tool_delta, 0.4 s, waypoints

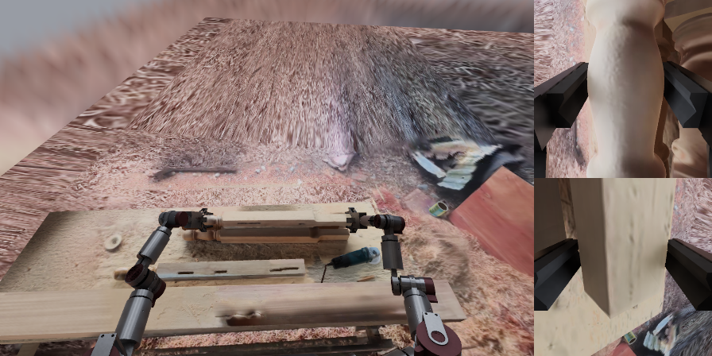R 476 1151 772, -6 82 57, -1 -57 82, 67. L -308 1141 758, 36 78 51, 1 54 -84, 55. Camera 1254, 1 72 69, 100 -1 0

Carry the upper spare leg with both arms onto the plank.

R466487424503500500459 L557515443497500498459
